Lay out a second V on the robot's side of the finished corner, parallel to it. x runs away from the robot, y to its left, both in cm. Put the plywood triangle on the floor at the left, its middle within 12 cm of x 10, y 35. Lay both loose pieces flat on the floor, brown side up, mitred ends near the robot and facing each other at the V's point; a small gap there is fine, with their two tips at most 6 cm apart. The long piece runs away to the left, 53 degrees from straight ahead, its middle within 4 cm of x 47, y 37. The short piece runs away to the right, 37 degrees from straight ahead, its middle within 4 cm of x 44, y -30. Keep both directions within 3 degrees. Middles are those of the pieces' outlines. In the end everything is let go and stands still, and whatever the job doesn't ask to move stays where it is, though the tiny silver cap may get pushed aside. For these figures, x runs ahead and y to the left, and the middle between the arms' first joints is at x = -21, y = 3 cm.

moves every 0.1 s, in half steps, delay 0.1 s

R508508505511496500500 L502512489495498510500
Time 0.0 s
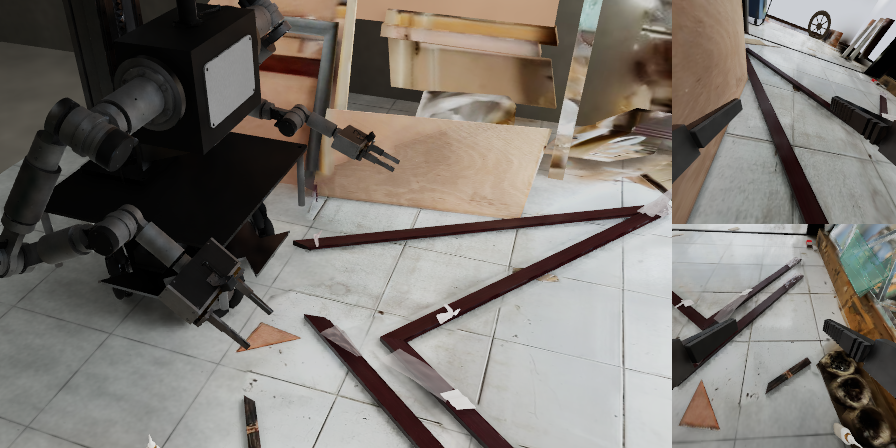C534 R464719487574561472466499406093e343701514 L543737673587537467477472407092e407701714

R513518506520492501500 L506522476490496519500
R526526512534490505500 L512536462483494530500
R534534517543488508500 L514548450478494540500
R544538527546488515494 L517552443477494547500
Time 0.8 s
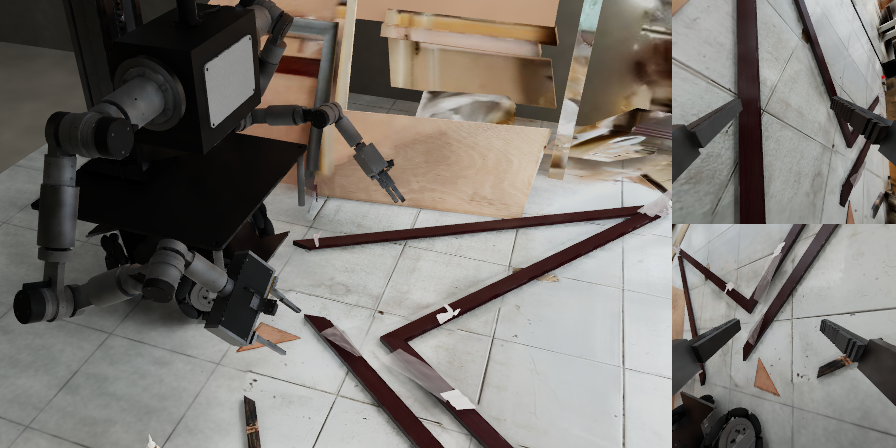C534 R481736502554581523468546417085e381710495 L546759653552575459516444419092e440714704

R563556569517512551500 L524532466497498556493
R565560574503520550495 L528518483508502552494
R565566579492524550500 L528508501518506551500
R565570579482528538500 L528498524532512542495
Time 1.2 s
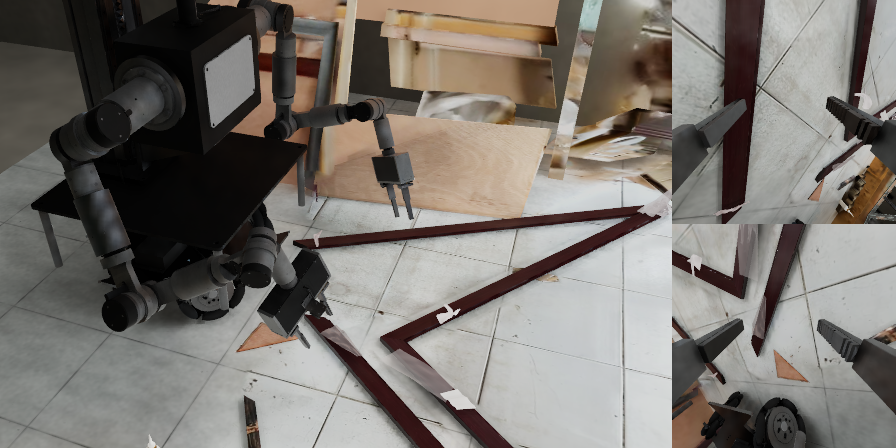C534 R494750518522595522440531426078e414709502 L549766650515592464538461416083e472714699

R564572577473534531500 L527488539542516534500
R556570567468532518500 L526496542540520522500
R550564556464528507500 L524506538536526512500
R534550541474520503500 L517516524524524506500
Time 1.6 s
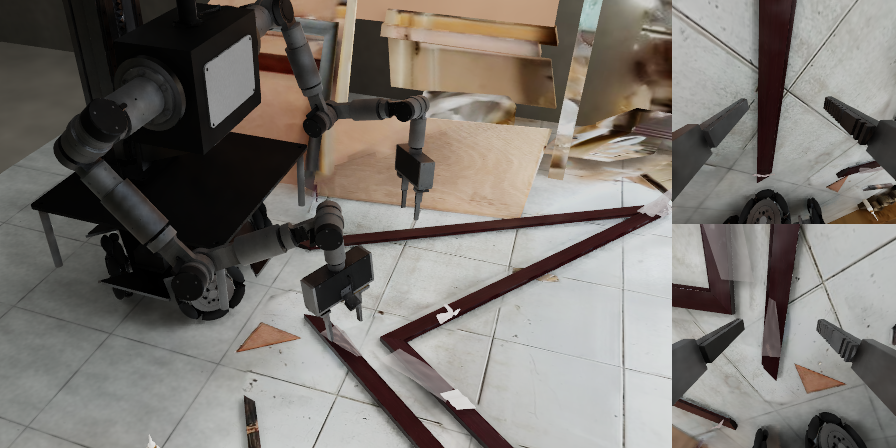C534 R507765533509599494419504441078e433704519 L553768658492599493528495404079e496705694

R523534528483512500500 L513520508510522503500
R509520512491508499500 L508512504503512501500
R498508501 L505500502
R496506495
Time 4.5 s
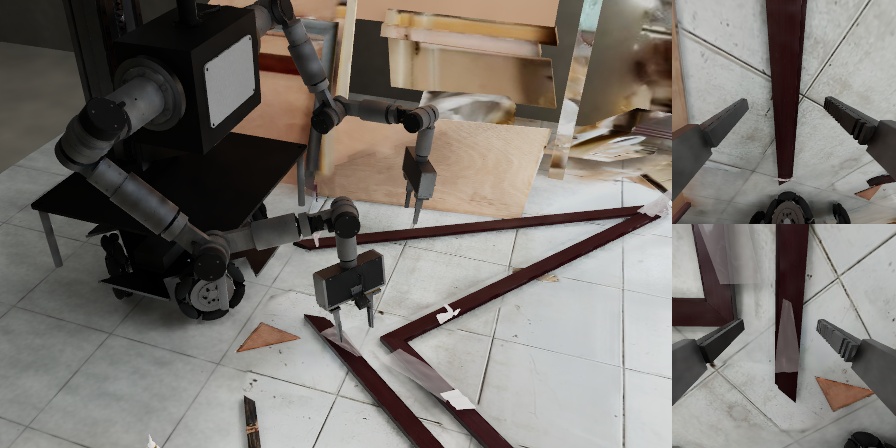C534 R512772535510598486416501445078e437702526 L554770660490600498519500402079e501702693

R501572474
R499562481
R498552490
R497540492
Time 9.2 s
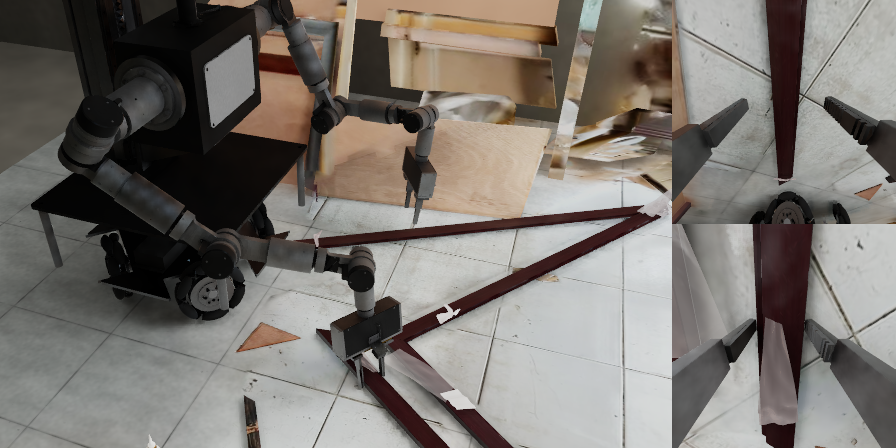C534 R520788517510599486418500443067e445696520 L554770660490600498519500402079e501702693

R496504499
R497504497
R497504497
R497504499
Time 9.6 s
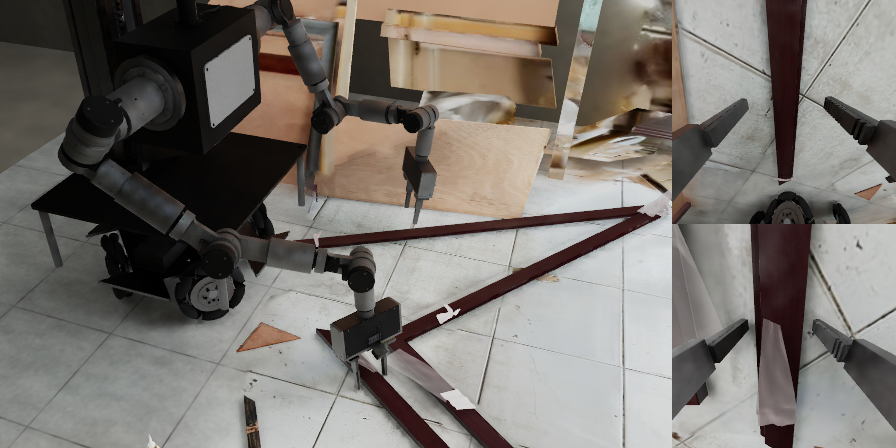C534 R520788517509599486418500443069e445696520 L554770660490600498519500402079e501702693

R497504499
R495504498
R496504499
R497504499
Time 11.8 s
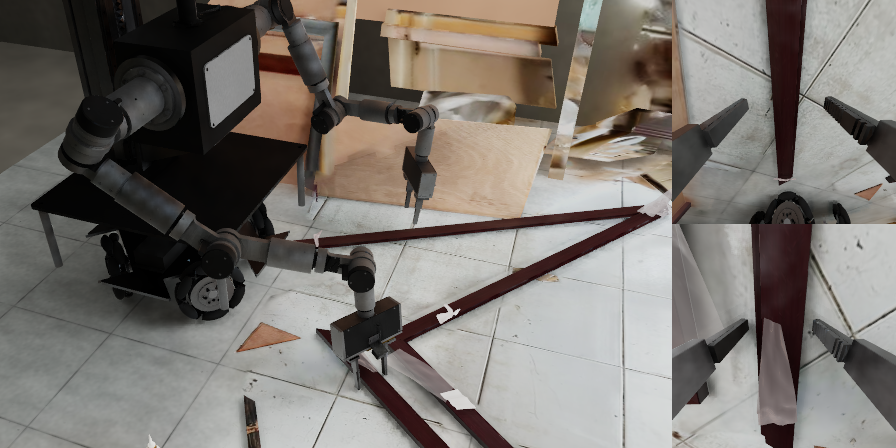C534 R520786518509599487418500443069e444697519 L555772659491600498519499402079e500702693

R474444511506492504500 L494558496
R451438522512482509500 L495564498
R415452535520466514474 L496554499
R389464547526454518474 L496540499
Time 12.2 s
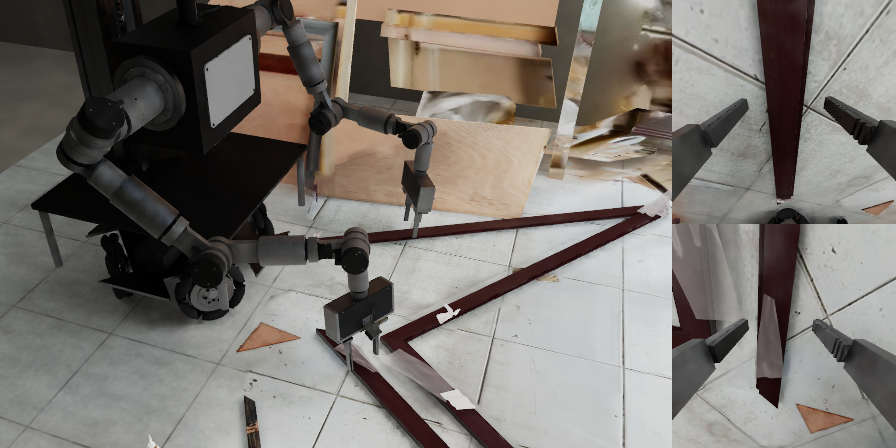C534 R510773523505600496428501430059e438701517 L554784659491600498519500402079e499703692

R379480548525454523462 L496530499
R379490548523454523474 L497524499
R380506550522456526473 L499512498502500499460
R380518550524456530485 L500502500502500499460
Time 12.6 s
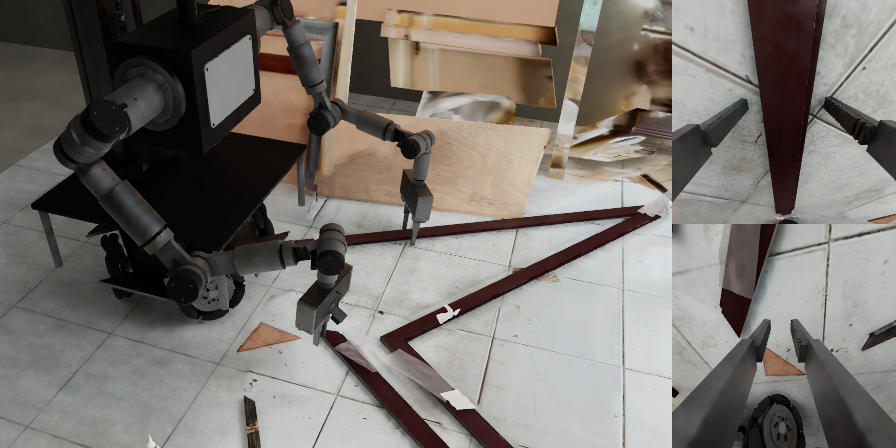C534 R484770534485598513457505410011e429707515 L553789659491600499519500402068e498703692

R381526554523458534489 L500500500500500500463
R384532555522462537500 L500500500500498500476
R397532550521466535500 L500500500500498500484
R410530545519470534500 L500500500500500500484
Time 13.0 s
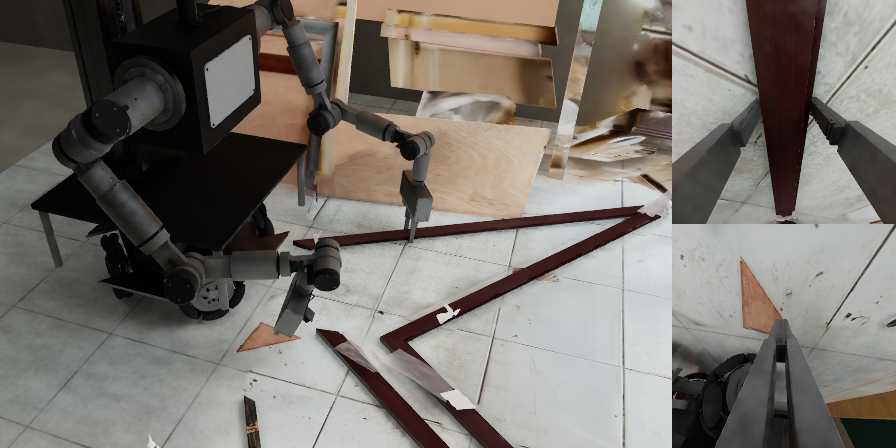C534 R459777545455587519484513402000e427708518 L553789659491600499519501402047e498703692

R434522535513478525500 L500500500500500500484
R456514525508486516500
R476508511505494507500
R494502502
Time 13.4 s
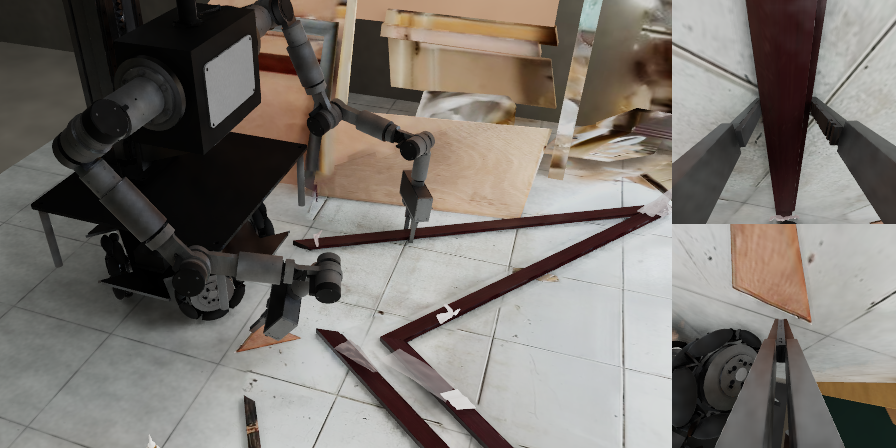C534 R449780551441578519494519402000e428708522 L553789659491600499519501402047e498703692

hold
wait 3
L502494489497498499490
L503490478496496499490
L504492464493492498490
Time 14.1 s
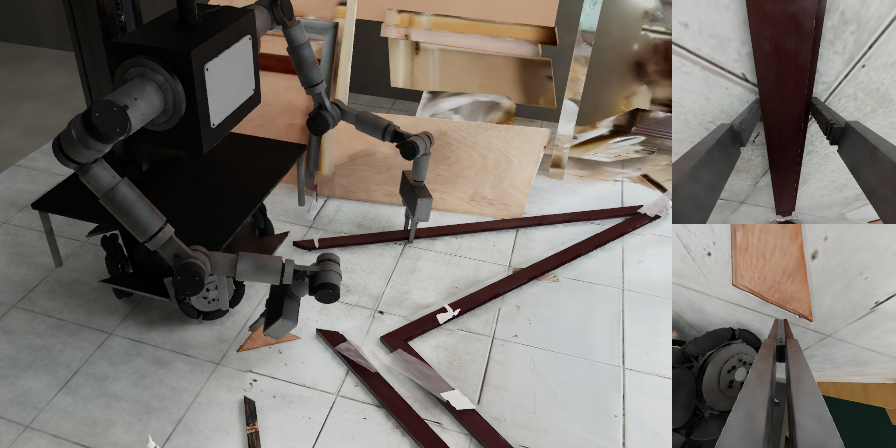C534 R449780550441578519494519402000e428708522 L553789657491600497520499402047e498703691

L507496455490490497490
L509496442488490496490
L513494429485488495490
L511494426485486495490
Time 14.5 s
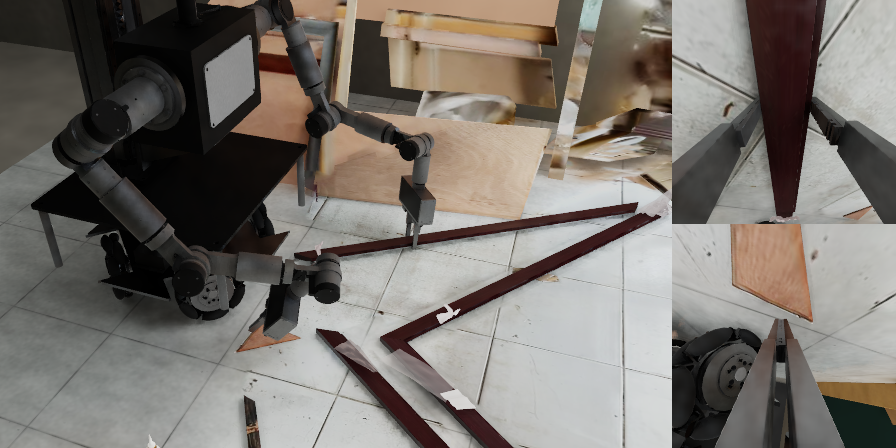C534 R449780550441578519494519402000e428708522 L555788645494599488528490405047e497703686

L511494426486486497490
L511494426486488497490
L511494426488488496490
L509498426495486498490
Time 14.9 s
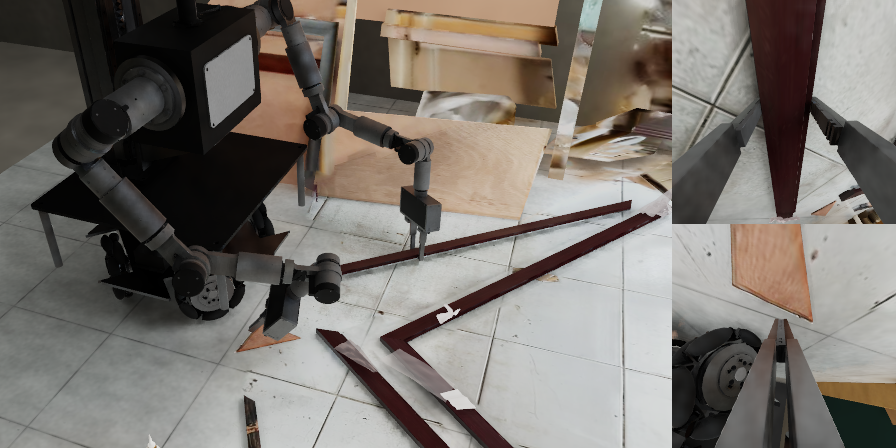C534 R449780550441578519494519402000e428708522 L557787629499598478538480410047e497701678

L511498426500486500490
L513496425500486500490
L513494425497488499490
L511496432497488499490
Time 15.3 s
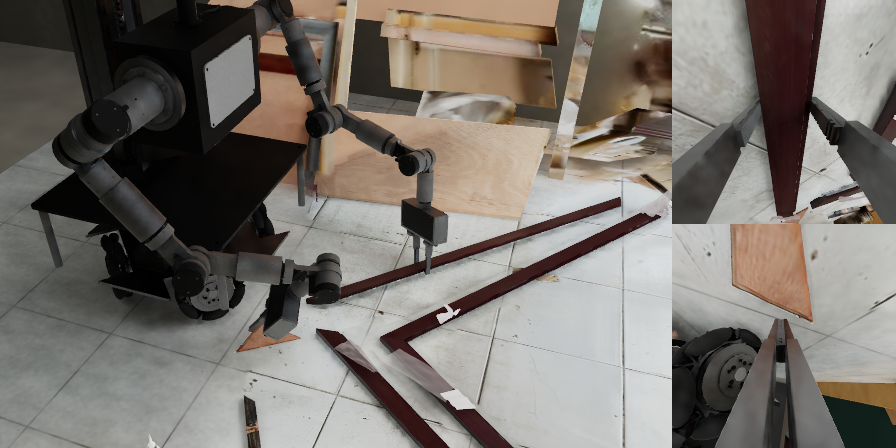C534 R449780550441578519494519402000e428708522 L560787613502597478548479415047e500695668

L511496436499490498490
L508498452500492500490
L509496465500494500490
L506500475
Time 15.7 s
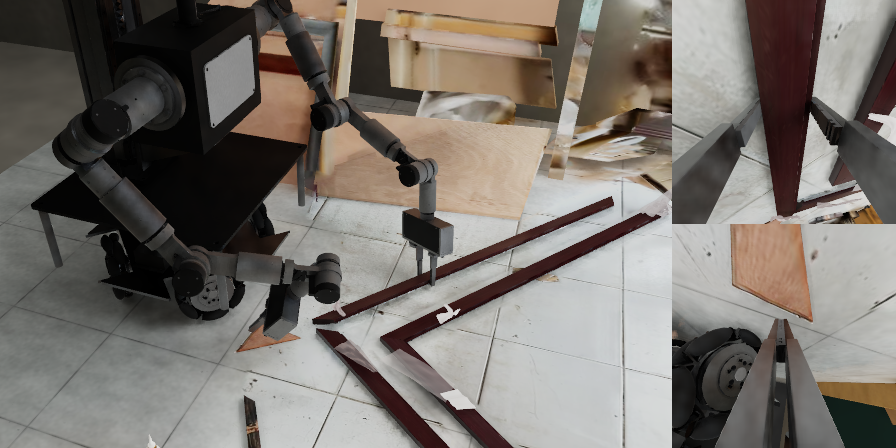C534 R449780550441578519494519402000e428708522 L561788603503598478554480418047e505686659

L503504480
L504500488499500498524
L504494494499500498524e500500500
L499500503500500500518
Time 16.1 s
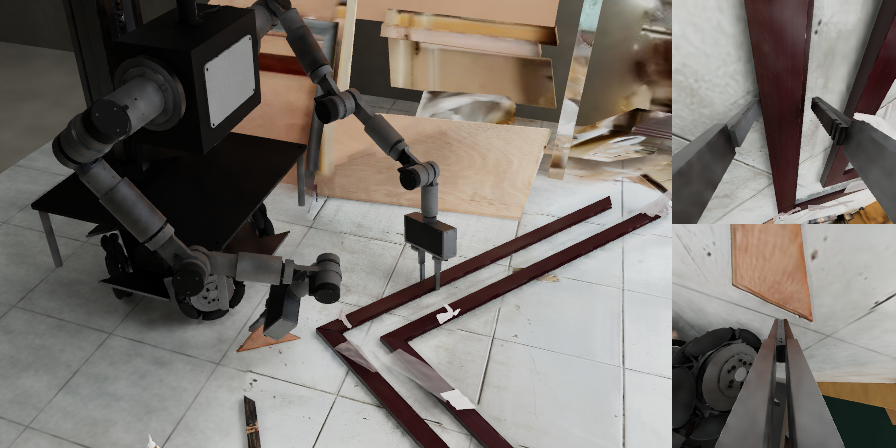C534 R449780550441578519494519402000e428708522 L563787600505597477554478419066e507680655

L500500500500500500505
L500502500e506492498
hold
hold
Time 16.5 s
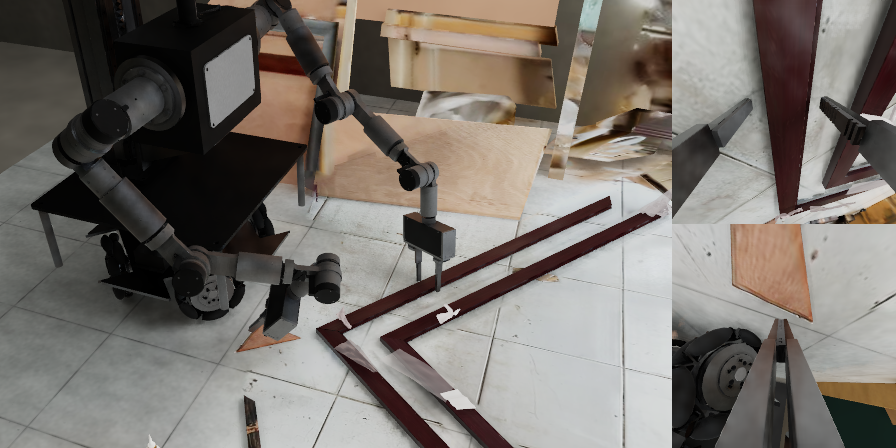C534 R449780550441578519494519402000e428708522 L562788601504597478554479419070e506681656

hold
R496518499504496501500 L498480501
R491534499510492503500 L499460503
R496528499507496502500 L491452499499508498500
R500518500 L484444491498518494500
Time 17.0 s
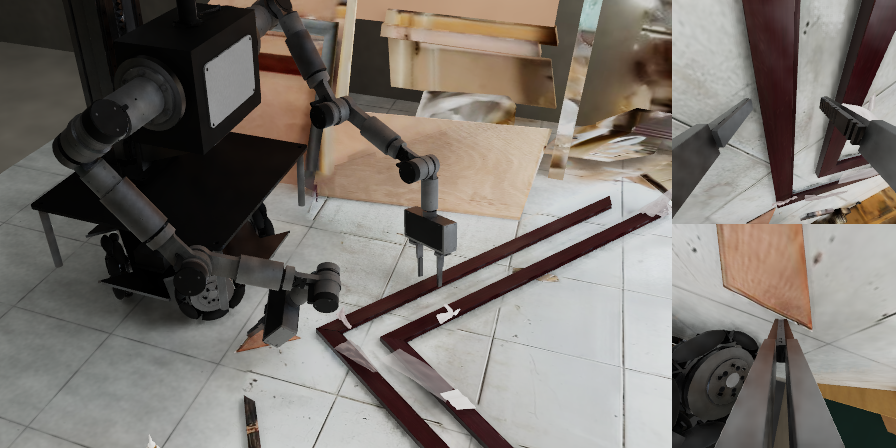C534 R447785550439577521496523403000e429707522 L562779599505597476552477417070e502687658

R500516500 L476460475493532488480
R500514500 L467482463492542484480
R500506500 L463488456492546484469
L459486451492548484479
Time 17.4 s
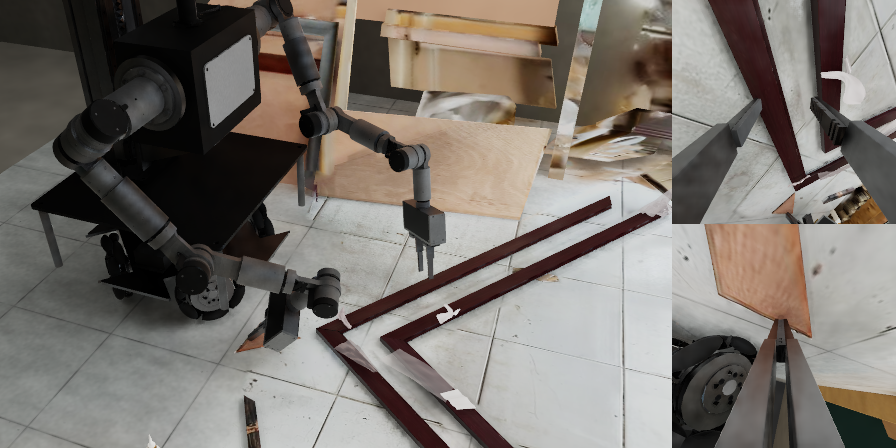C534 R448787550439577521496524403000e430707522 L557772592508595469522468408041e496694660

L454486449493548486468
L449488448494548489478
L451488452495542491481
L453490459495536493492
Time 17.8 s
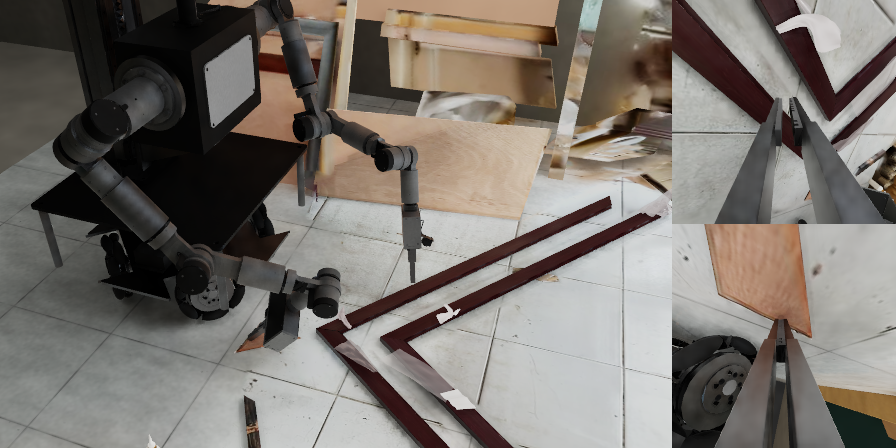C534 R448787550439577521496524403000e430707522 L546769581505592462485463408000e493697660

L464496471498526494500
L475496479499518496500
L488498490499510498500
hold
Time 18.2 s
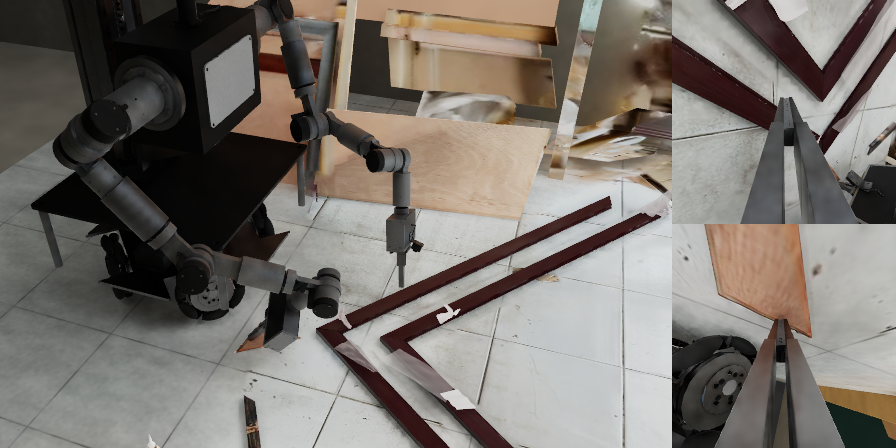C534 R448787550439577521496524403000e430707522 L541768576501592460471462412000e492697659

hold
hold
R511504513502504495500
R522504524505510492500
R529504532509514490500
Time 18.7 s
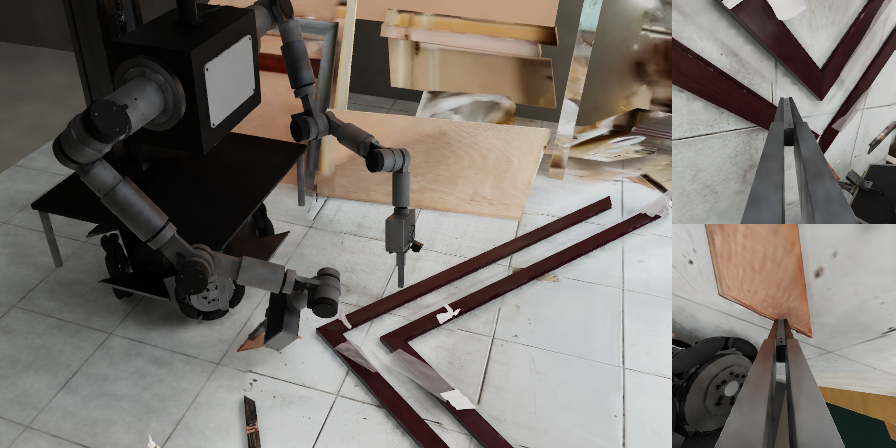C534 R450787553442578525494526404000e429707522 L541768576502592460471462412000e492697659

R534504535510514488500
R537502531509514490500
R538502529509514490500
R541502525509514490500
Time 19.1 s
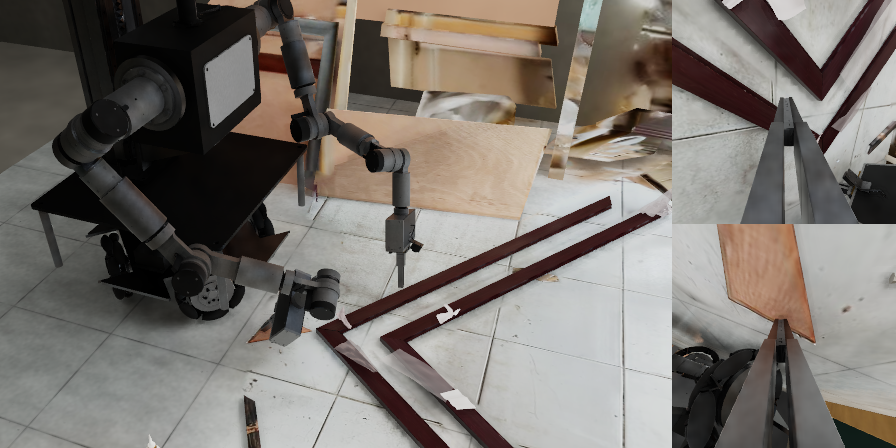C534 R457787560452579537485534407000e429707522 L541768576502592460471462412000e492697659

R541502525507514491500
R535486515505510492500
R530472506504506494500
R523456500502502499514
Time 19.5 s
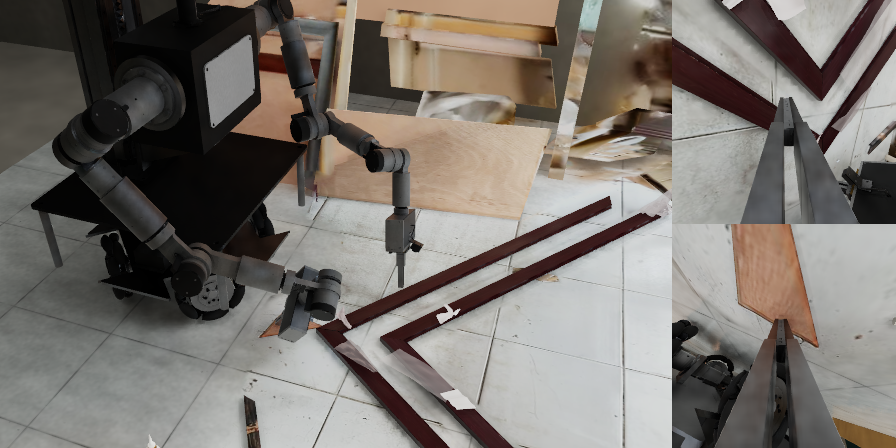C534 R464785564459580544481540410000e430707523 L541768576502592460471462412000e492697659

R519444495500500500512
R521436492500500500540
R524432491500500500540
R521446494500500500540
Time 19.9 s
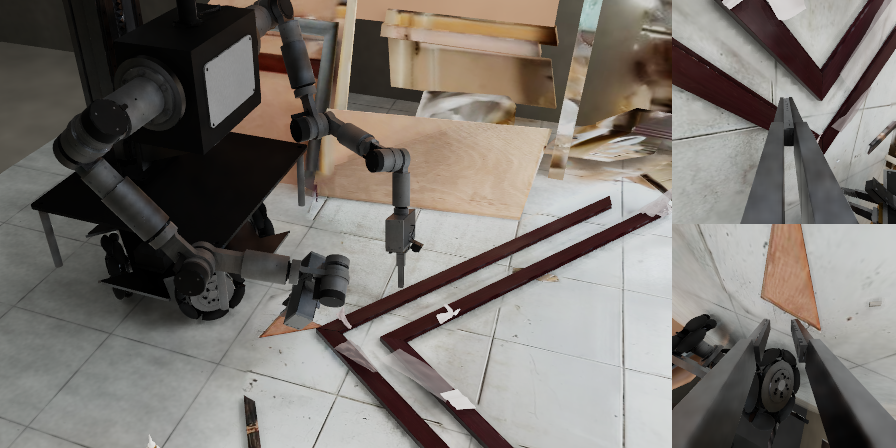C534 R469771562459580544481539410036e432705522 L541768576502592460471462412000e492697659

R518460496500500500540
R509480497500500500540
R500496500500500500530
R500500500500500500517
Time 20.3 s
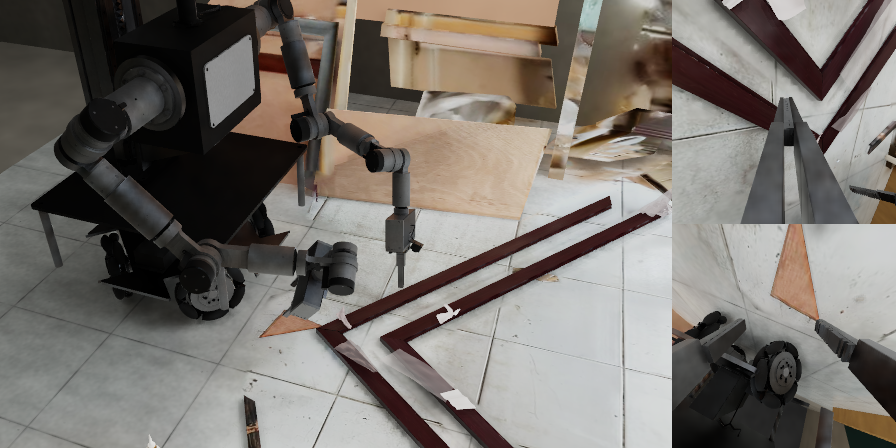C534 R471766561459580544481539410088e435704521 L541768576502592460471462412000e492697659

hold
hold
hold
R492492484 L481498488496510501500
R488482466 L461498474494520502500
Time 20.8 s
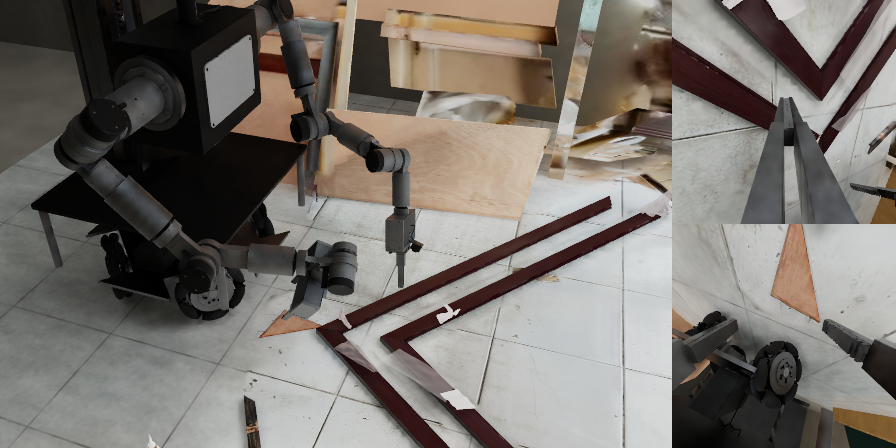C534 R471765560459580544481540410091e434704520 L539768575500591459468462413000e492697659

R480472445 L437498461492534501500
R475464432 L418498451489546500500
R470458417 L399506451489552500500
R467454410 L387510454490554497500
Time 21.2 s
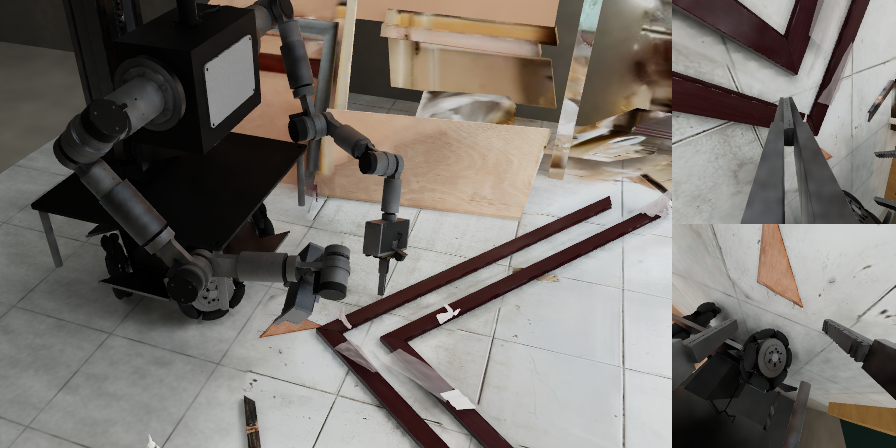C534 R466758546459580544481540410091e430705512 L522768565486588455441456432000e490696656

R471458419 L383520464492556496500
R475464430 L380526473494556496500
R482474449 L379532489494556496500
R488482462 L376536498494556496500
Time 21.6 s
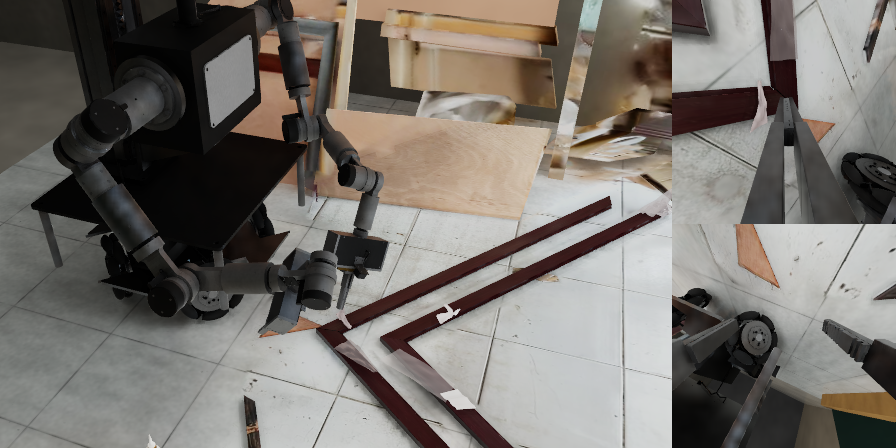C534 R460750531459580544480539410091e427706504 L495773559470587460417456467000e486696652

R493492481 L389532506495550498500
R499498496 L403528510494546500500
L431522510494532502500
L454512508496520501500
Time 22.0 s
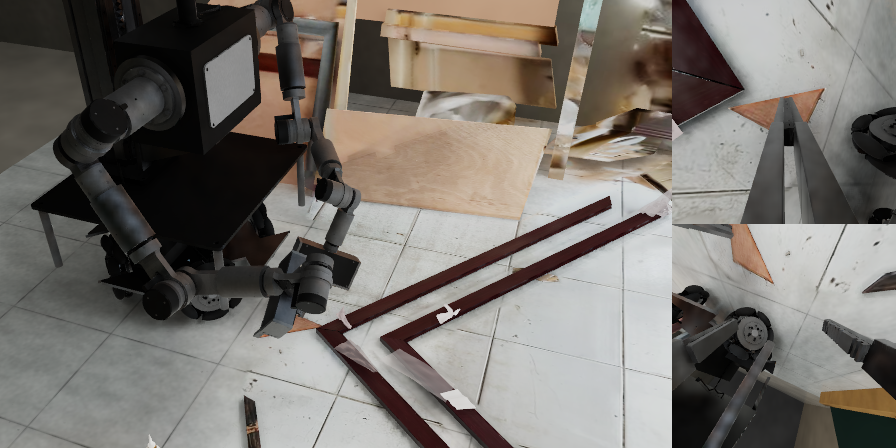C534 R459749528459580544480539410091e426705501 L475780561458585468410456498000e482696649

L478506504498512501500
Re498498490 L496502499
Re498498490
hold
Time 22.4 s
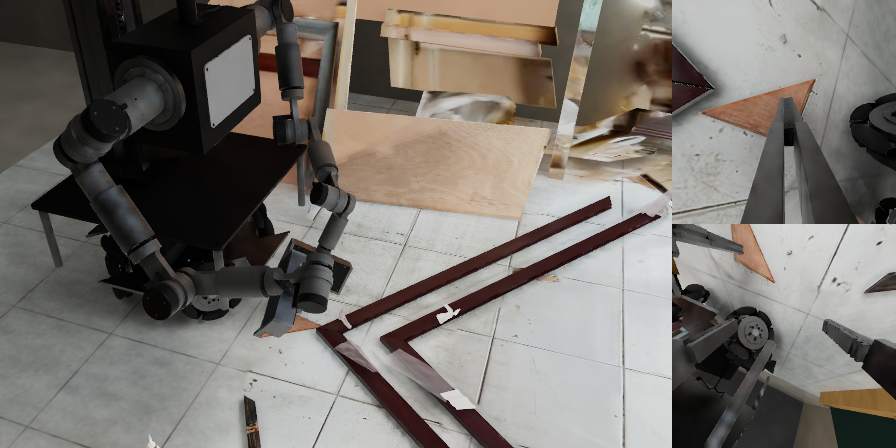C534 R459749529458579544481540410091e426705501 L471781562456585470411455504000e481696649

hold
hold
L493512492497494503500
L486526486494490506500
L488528491496494506500
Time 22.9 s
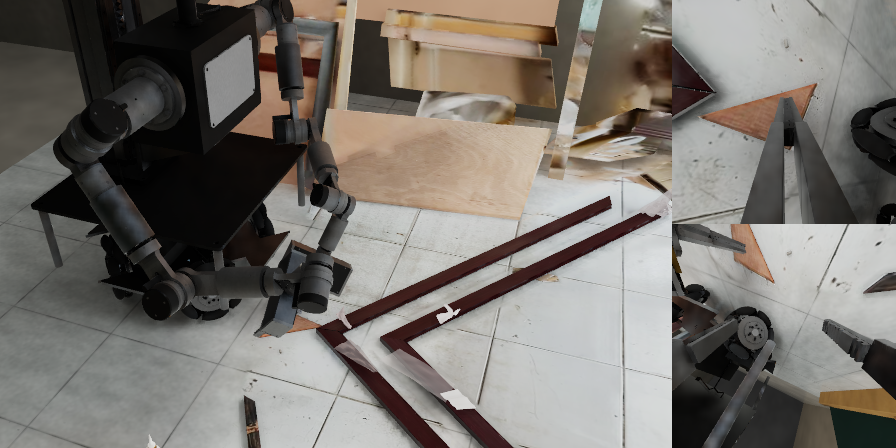C534 R459749529458579544481540410091e426705500 L471783560456583466411454501000e481696648

L496522495
L499516498
L501510497
L500510500
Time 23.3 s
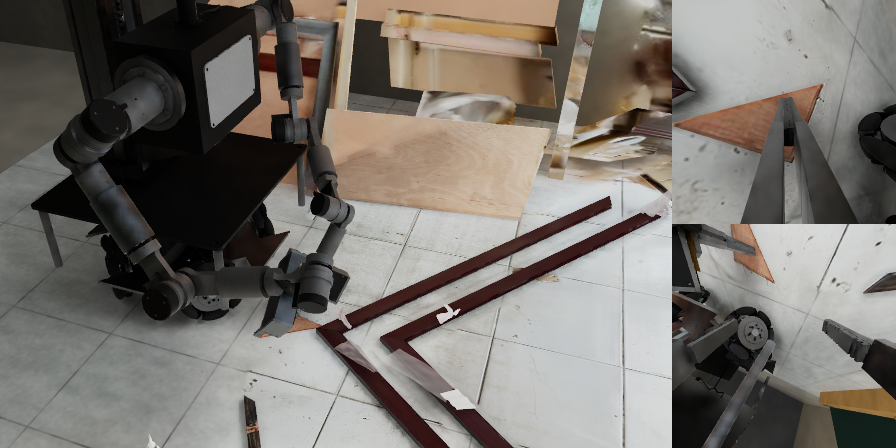C534 R459749529458579544481540410091e426705500 L470787560455582465412452501000e480694647

L500510500
L502506499
hold
Le506504506
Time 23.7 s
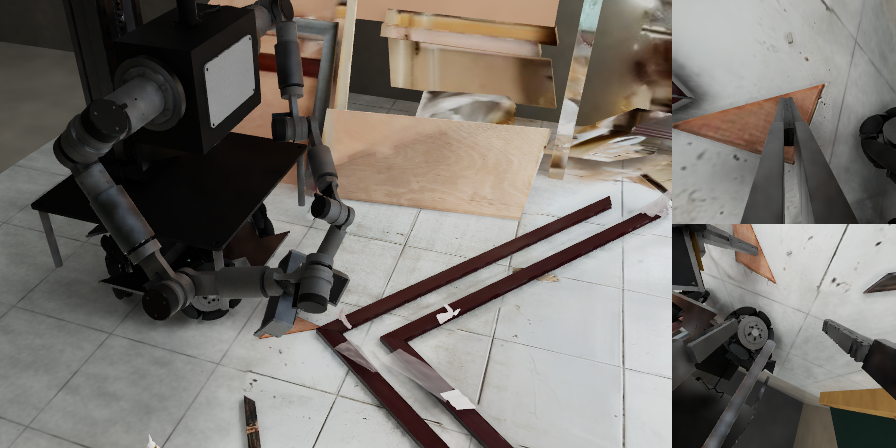C534 R459749529458579544481540410091e426705500 L469788559455582465412452501000e481693645

Le506504506
hold
hold
hold
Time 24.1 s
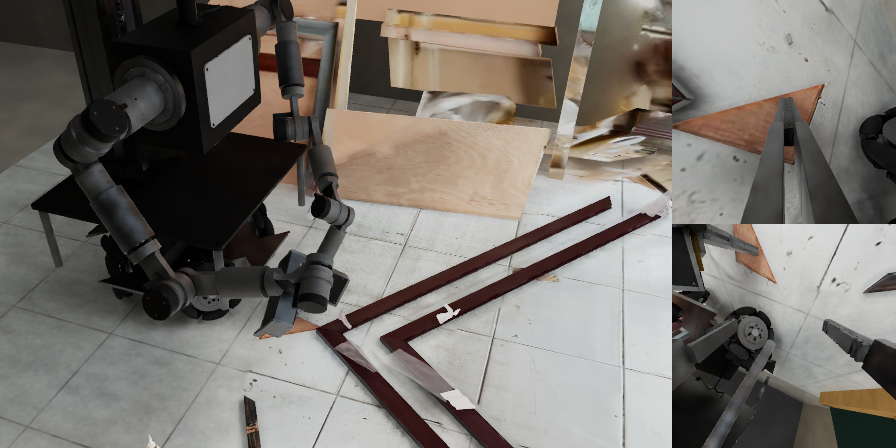C534 R459749529458579544481540410091e426705500 L469787558455582464412452502000e482693646

L516502514
L530504523
L537504531503500501500
L543502536
L544502539503500501500
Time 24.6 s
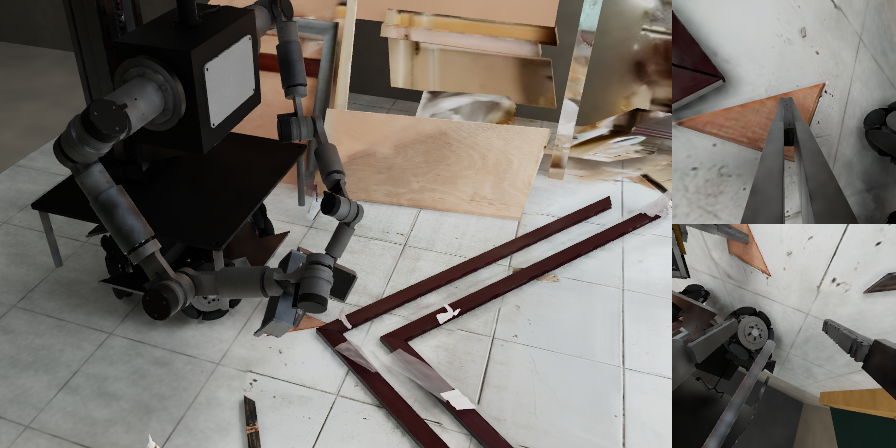C534 R459749529458579544481540410091e426705500 L477788564454582465413452501000e486694649

L543502542503502503500
L545502543
L543502542503502501500
L540504547505502502500
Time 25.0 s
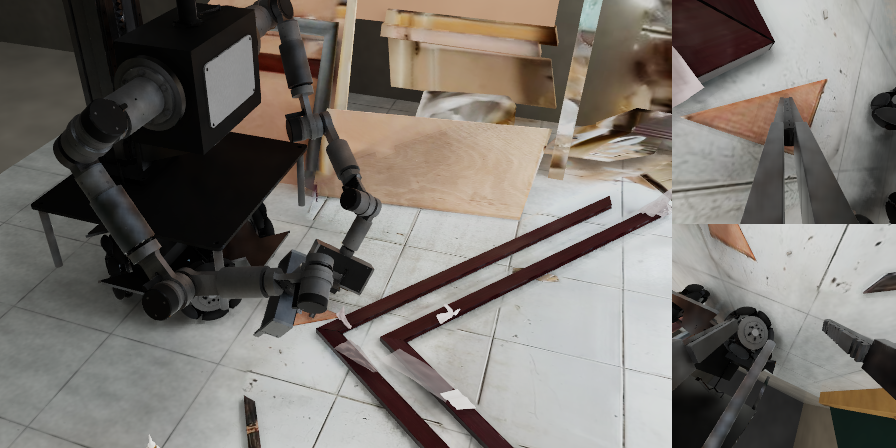C534 R459749529458579544481540410091e426705500 L486788572452581467414450501000e491694654

L542502546
L540502547503500501500
L537502548503502501500
L537502548503502501500
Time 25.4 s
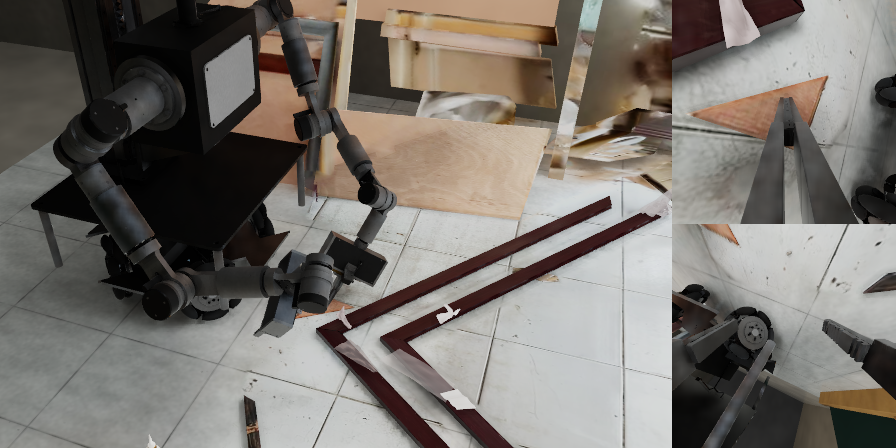C534 R459749529458579544481540410091e426705500 L494788582451581469414448501000e496693658

L535502549503502503500
L534502552
L533500550503500501500
L530502553504502501500
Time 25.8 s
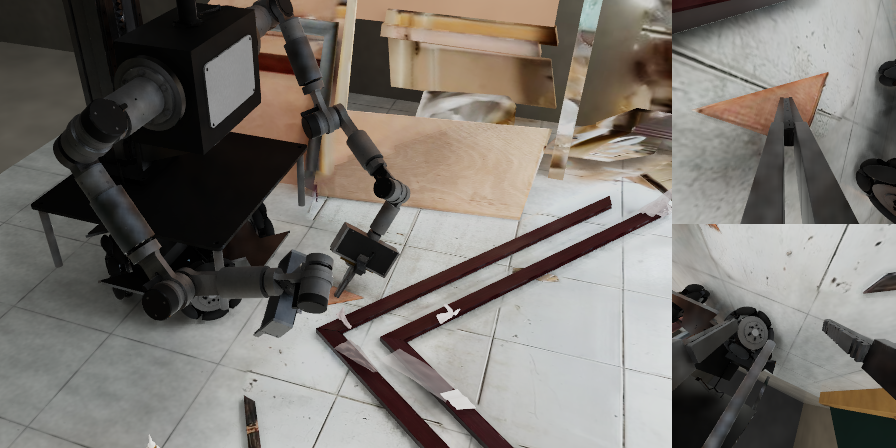C534 R459749529458579544481540410091e426705500 L501788592449581470415447501000e500693663

L528502554
L526502548503502501500
L522502543e515494512
L515500522
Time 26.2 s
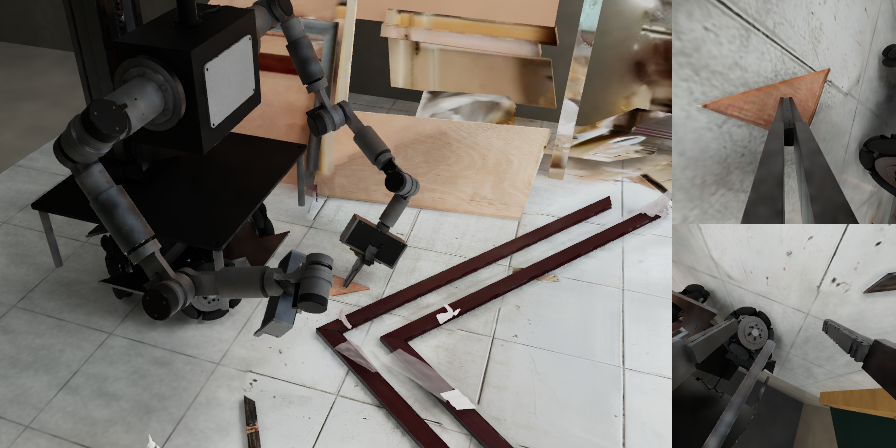C534 R459749529458579544481540410091e426705500 L507788603448581473416446501000e503694668

L503502508
hold
hold
L494492496
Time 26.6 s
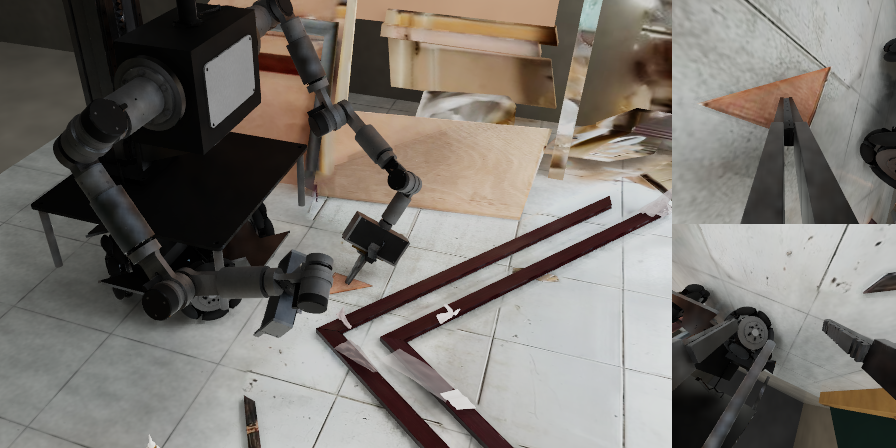C534 R459749529458579544481540410091e426705500 L507788604448581473416446501000e503694669

L488482490
L475488477
L466498465
L476506475
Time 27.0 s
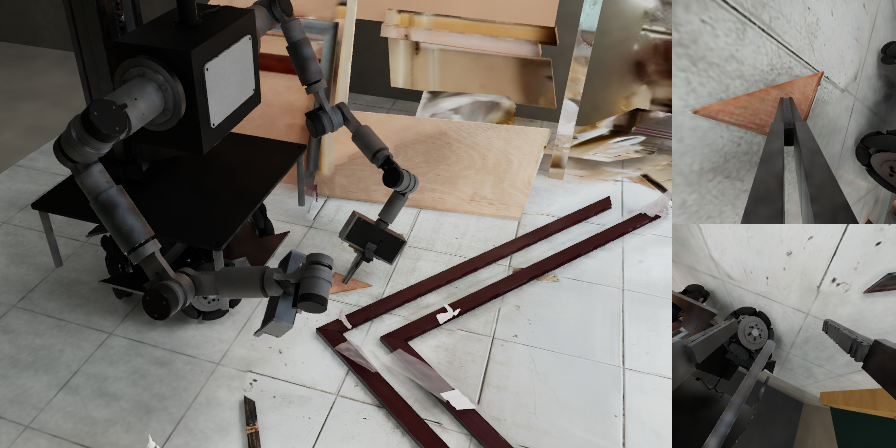C534 R459749529458579544481540410091e426705500 L503786600448581474416446500000e501696670

L490512489
L500510506
L509506518
L514506533501500502500
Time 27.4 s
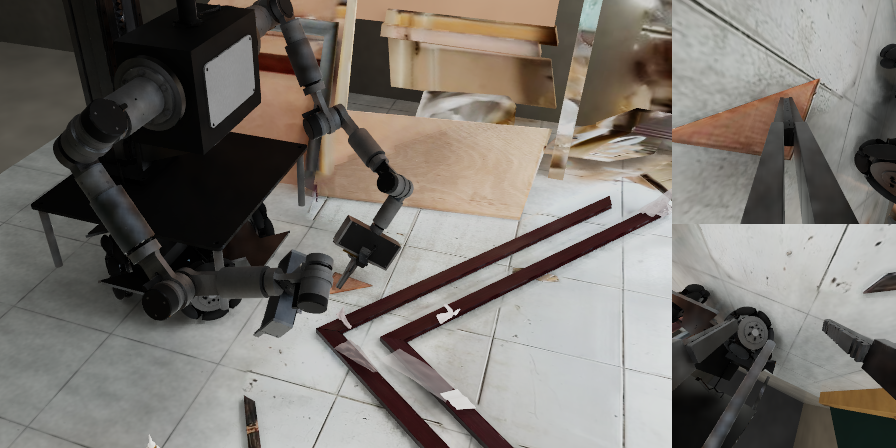C534 R459749529458579544481540410091e426705500 L502788600448581473416446501000e500696669

L518502543503502503500
L522502549
L523500551503502501500
L520502555503502503500
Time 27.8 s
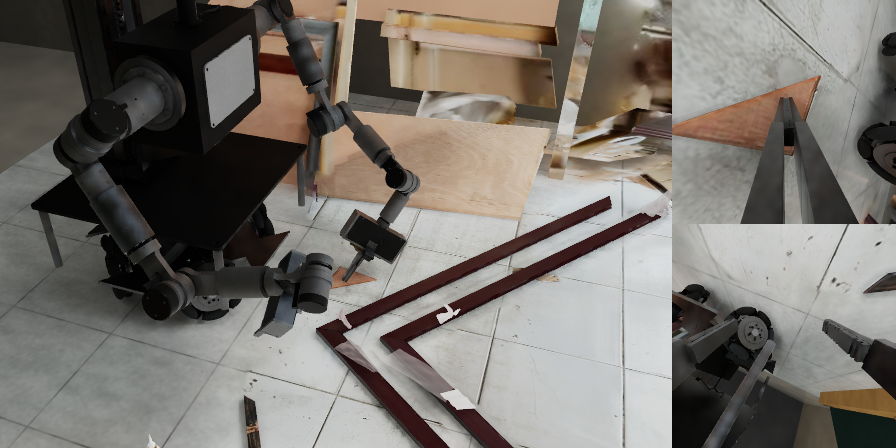C534 R459749529458579544481540410091e426705500 L506788609446580475417444501000e503696674

L520502555
L520500555503500501500
L518502555505502502500
L517502553
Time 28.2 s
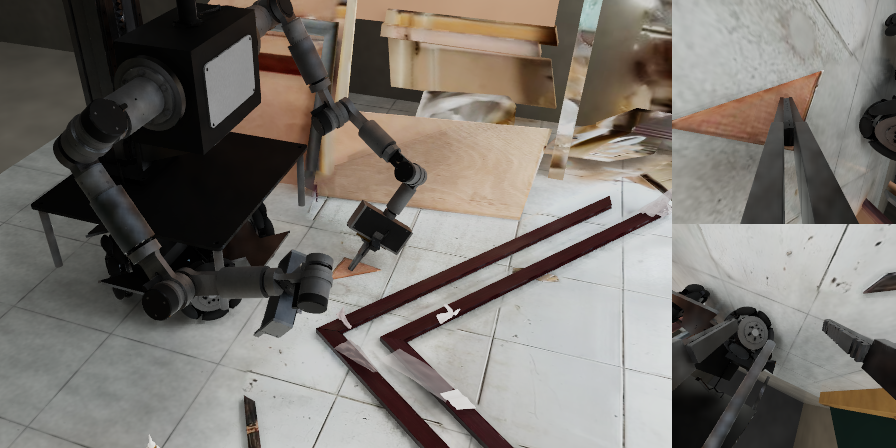C534 R459749529458579544481540410091e426705500 L510788621444580477418443501000e505696680

L517500551
L513502555503502501500
L514502557e507498519
L515500554503500503500
